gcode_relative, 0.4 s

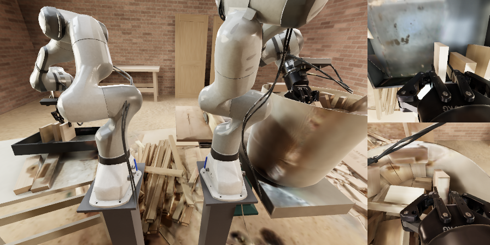R -22 -519 317, -76 -4 -65, -5 100 -1, 24. L 403 654 48, -20 -1 -98, -4 100 0, 34. Camera -531 2 533, 89 -8 -45, -8 -100 3

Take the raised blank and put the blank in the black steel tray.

T1 G91 G1 X12.1 Y0.2 Z39.5 A0.0 B0.0 C0.0 S0.0
T2 G91 G1 X7.6 Y0.0 Z40.5 A0.0 B0.0 C0.0 S34.9
